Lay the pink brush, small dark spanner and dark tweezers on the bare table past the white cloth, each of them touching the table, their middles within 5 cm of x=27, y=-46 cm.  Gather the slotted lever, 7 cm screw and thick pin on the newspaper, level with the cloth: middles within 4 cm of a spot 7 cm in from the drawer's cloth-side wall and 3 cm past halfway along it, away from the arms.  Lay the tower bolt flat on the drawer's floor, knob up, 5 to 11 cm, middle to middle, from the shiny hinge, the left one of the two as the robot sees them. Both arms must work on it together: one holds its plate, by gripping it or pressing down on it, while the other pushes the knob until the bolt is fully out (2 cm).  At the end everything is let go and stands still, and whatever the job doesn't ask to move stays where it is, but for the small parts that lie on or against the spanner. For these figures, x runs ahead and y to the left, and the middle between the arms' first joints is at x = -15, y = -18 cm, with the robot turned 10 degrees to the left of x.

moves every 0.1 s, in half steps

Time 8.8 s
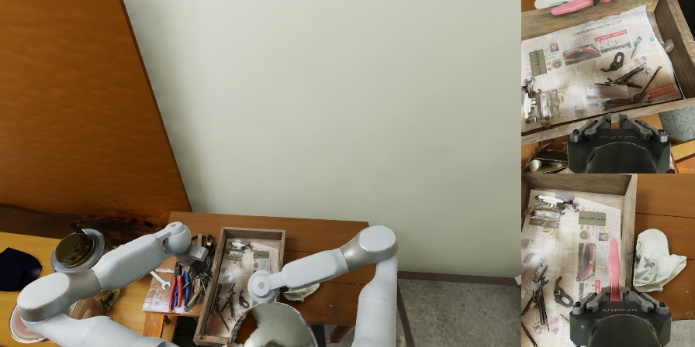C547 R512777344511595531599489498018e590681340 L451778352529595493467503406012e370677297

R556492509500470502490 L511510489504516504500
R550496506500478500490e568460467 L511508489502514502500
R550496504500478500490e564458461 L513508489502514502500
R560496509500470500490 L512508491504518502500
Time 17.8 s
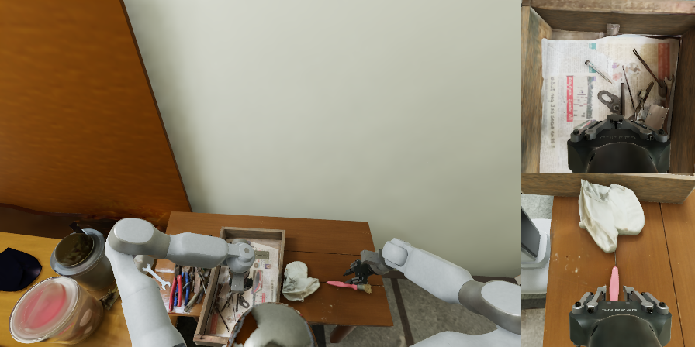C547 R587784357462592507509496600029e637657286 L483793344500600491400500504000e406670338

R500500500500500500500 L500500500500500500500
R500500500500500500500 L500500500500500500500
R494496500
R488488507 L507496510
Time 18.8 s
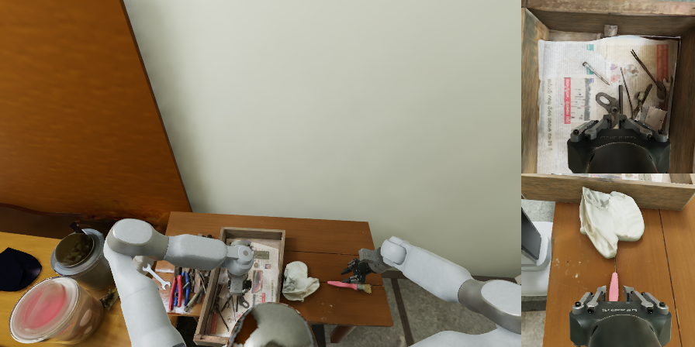C547 R586783357461592507508496600029e637657286 L481794342500600492400500503010e405670338

L484512463
L485516471500498500500
L486518469
L489514475
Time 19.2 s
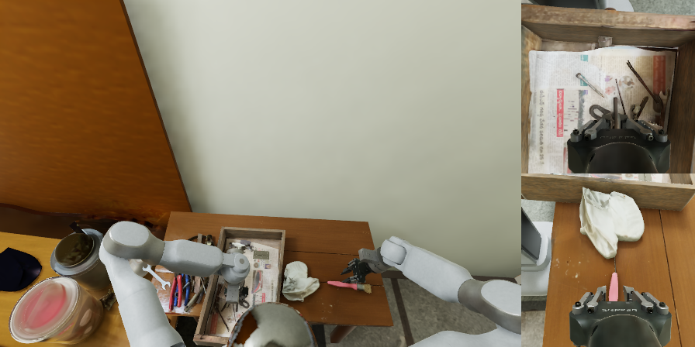C547 R586783357461592507508496600029e637657286 L477797335500600492400500502014e403672336

L493510484
L496512492
L498514496
L498514498
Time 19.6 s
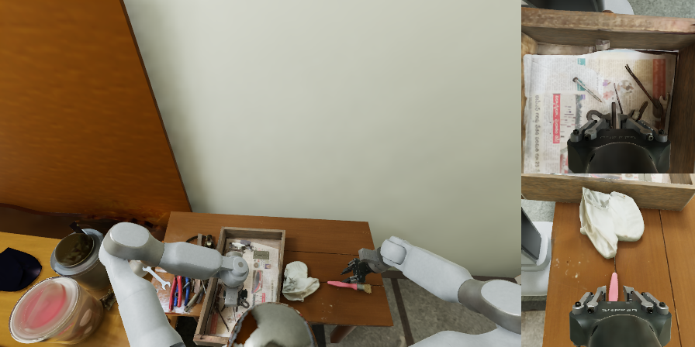C547 R586783357461592507508496600029e637657286 L477799334500600491400500503014e402673336

L500512500
L500512500
L500514500
L500510500
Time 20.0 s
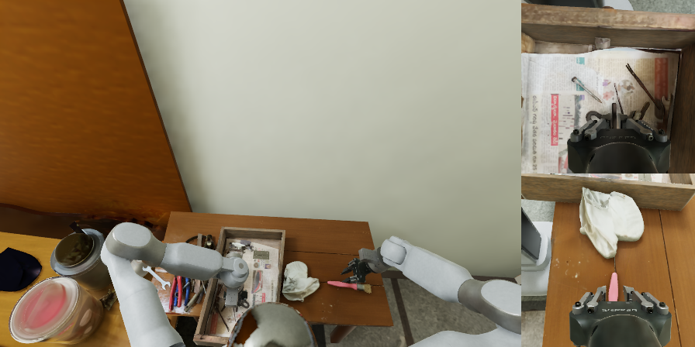C547 R586783357461592507508496600029e637657286 L477801334500600491400500503014e403674337

L500506500
hold
hold
hold
L500502500500498500486
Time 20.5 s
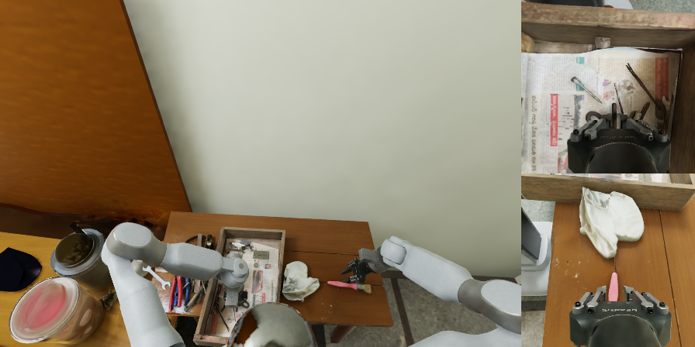C547 R586783357461592507508496600029e637657286 L477802334500600491400500502014e403675337

L500504500500498500486
L500502500500500500492
L500502498500500500493
L500502498500500500493
hold
R486490499500498502500 L504476506500504500493
R470482501498496504500 L509450514500510500493
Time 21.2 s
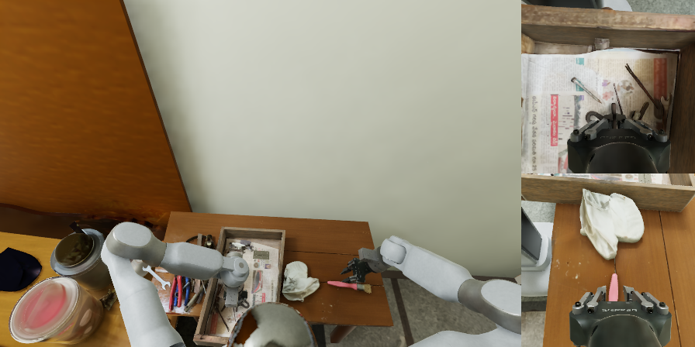C547 R584782358460591507508496600029e637656287 L477799334499600491400500504007e404674337

R460476502498494504500 L528452539500512498493
R460476502498494504500 L539470552500510498493
R462478500498496504500 L537478560502508500493
R462478500500496504500e500502504 L537486562502508500493
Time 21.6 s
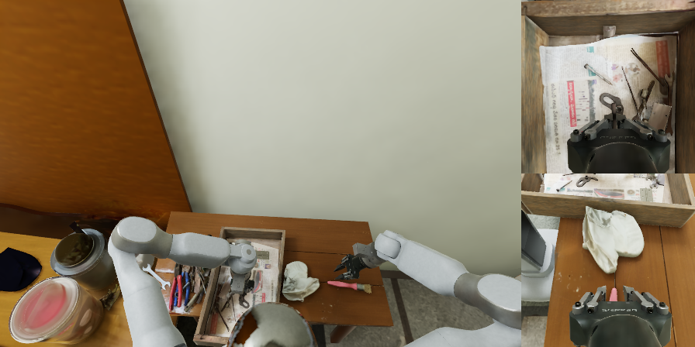C547 R577777358458590504504498600029e635654289 L484793343499600491401501512007e409670340

R458476500500494506500e500502504 L539494564502508500493
R458476500498494506500 L539498562502506500493
R460478500498494504500 L539506558500506500493
R464480500498494504500 L535510552500506500493
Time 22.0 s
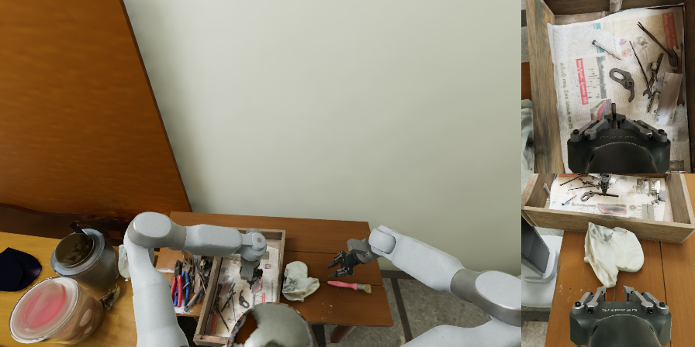C547 R569772359454589502501499600029e634654291 L492794355498600491402500518007e418671344

R470484499 L530512546500506500493
R478488499e500504502 L524508537
R486492497e504508498 L513504525502502498493
R486494497500498504500 L507510512
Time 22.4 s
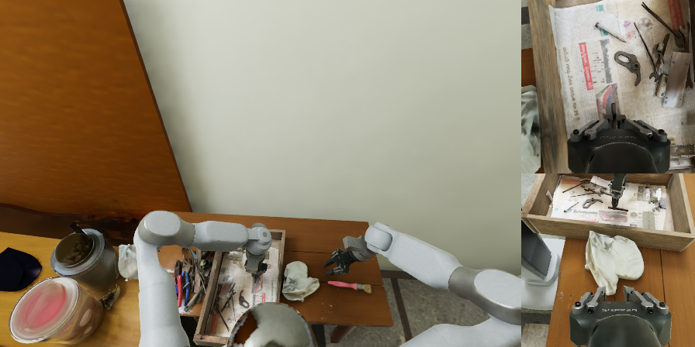C547 R565769359454589501500499600029e634654292 L495795361499600492402500521007e423672346

R486494497 L506518506
R488494499 L506520504
R490496500498498502500 L504514506
R490496498 L502512504
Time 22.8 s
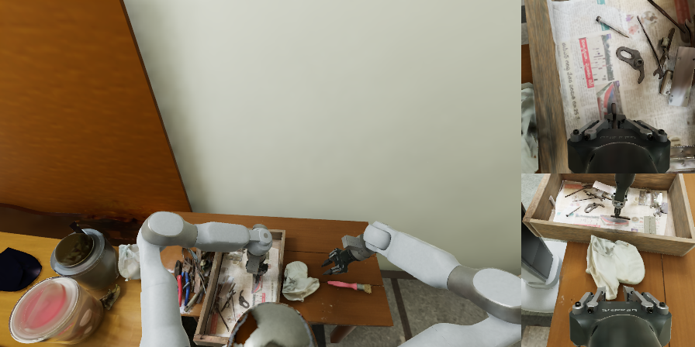C547 R563768359452588499498500600030e633654293 L497799362499600492402501521007e424675347

R494496500 L502512504
R494496500 L502512502
R492496500 L502510504e514496505
R492496500 L502508504e516494503
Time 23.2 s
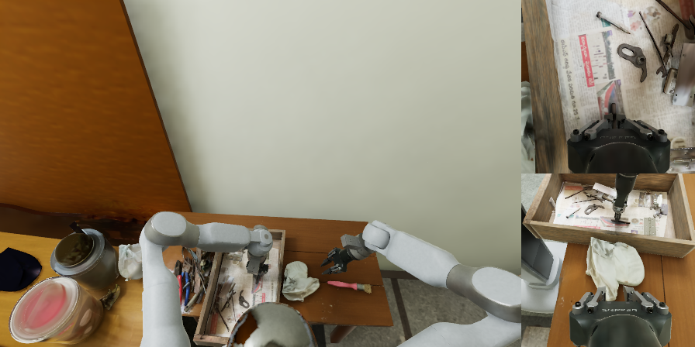C547 R562768359452588499498500600030e633653293 L497801362499600492402501521007e426675347

R494498498 L500502504
hold
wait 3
L500498502500500500514
L500498502500500500509
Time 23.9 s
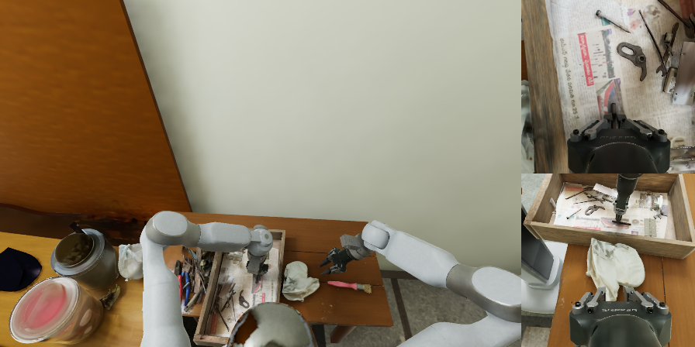C547 R561767359452588499498500600030e633653293 L497802363499600492402501521012e426674347

L498484494500486500507
L497470488500472500500
L495466480500468500500
L495472472500466500500
